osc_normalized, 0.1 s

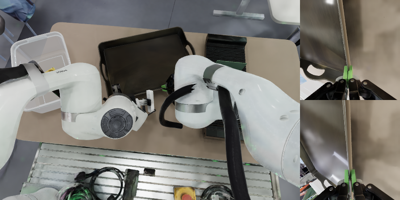R 487 -26 67, 44 52 -73, -73 -26 -63, 4. L 424 149 64, 51 18 -84, -79 -29 -54, 3. Camera 149 2 762, 37 4 -93, 11 -99 0

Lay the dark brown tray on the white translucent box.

[0.002, 0.000, 0.013, 0.001, -0.007, 0.000, 1.00, 0.001, 0.001, 0.013, 0.001, -0.007, 0.000, 1.00]
